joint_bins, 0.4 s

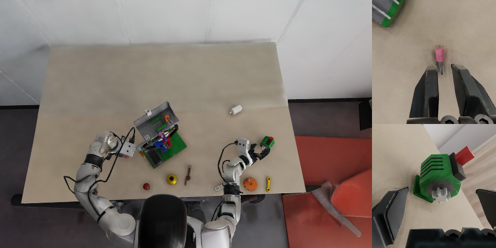R joints -27 -23 -3 19 -7 42 -33, 361 -365 46, 60 -75 -27, -41 -58 71, 73. L joints -74 64 -75 33 -10 -11 -76, 308 232 47, -5 -18 -98, -96 26 0, 15. Camera 26 -43 1092, 38 1 -92, 4 -100 1

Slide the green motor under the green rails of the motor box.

129 128 128 128 128 128 127 230 127 128 127 127 128 129 127 51
